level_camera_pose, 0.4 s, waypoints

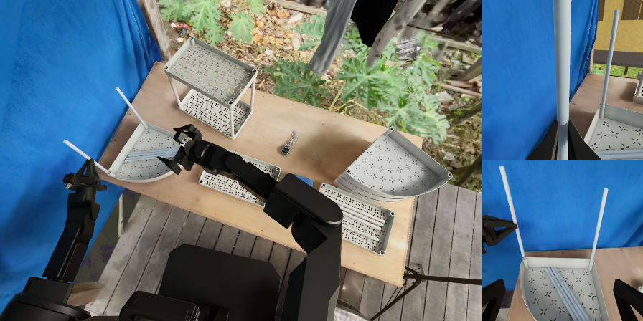R -226 758 323, -89 22 39, 40 0 92, 98. L -503 835 293, -7 3 100, 100 3 7, 8. Camera 1026, -1 94 34, 100 1 0
R443689331411522539540500592098 L374709323493503600600503507008

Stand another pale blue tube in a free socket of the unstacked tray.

R443689331411522539540500592100 L373711323490501599599500510000
